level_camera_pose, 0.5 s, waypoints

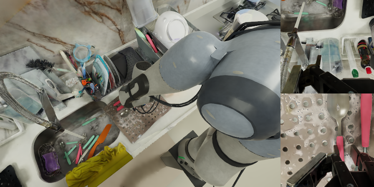R -31 789 316, -14 98 -12, -58 2 81, 28. L -450 420 -57, -29 88 38, -83 -3 -56, 88. Camera 1014, 0 90 44, 100 0 0
R492697329486598488442502581028 L388605236471588538417497444088

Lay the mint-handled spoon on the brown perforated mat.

R492686328487598488441502580028
